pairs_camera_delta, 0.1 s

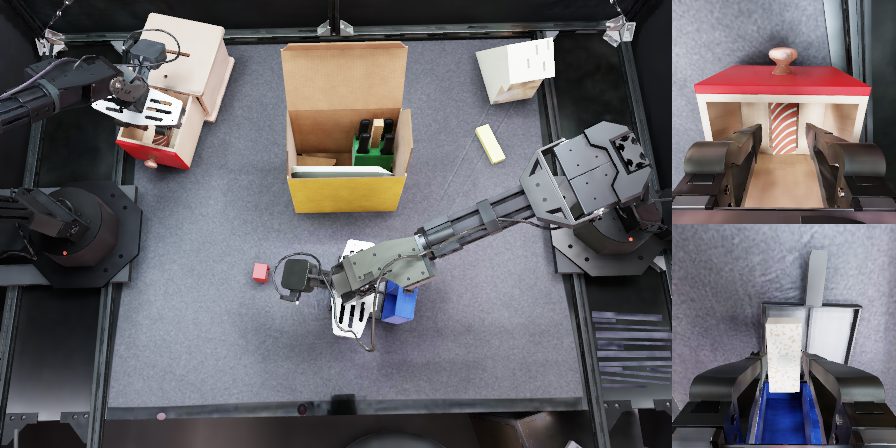R 32 130 963, 0 28 96, 16 -95 28, 30. L -337 -179 1039, 4 18 98, -97 -21 8, 39. Camera 1010, -1 -29 -96

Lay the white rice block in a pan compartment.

R: position x=+0 y=+4 z=+15 rotation rx=+0.4 ry=+0.9 rz=+0.3 grip=-30 | L: position x=+0 y=+0 z=+0 grip=+1
